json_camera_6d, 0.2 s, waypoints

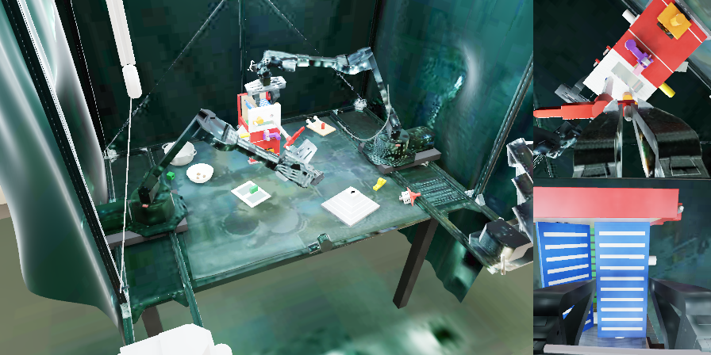R -6 -285 1523, -5 61 79, 93 -26 26, 46. L 76 -96 1348, -18 -46 87, -66 71 24, 7. Camera 936, 0 -78 -62
{"right": {"position": [-0.006, -0.285, 1.523], "rotation": [-0.365, -0.748, 0.555, 0.930, -0.260, 0.262], "gripper": 0.046}, "left": {"position": [0.076, -0.096, 1.348], "rotation": [0.726, 0.532, 0.435, -0.663, 0.710, 0.238], "gripper": 0.007}}

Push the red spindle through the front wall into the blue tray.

{"right": {"position": [-0.006, -0.285, 1.523], "rotation": [-0.365, -0.748, 0.554, 0.929, -0.260, 0.262], "gripper": 0.000}, "left": {"position": [0.072, -0.104, 1.343], "rotation": [0.732, 0.521, 0.439, -0.655, 0.715, 0.245], "gripper": 0.000}}
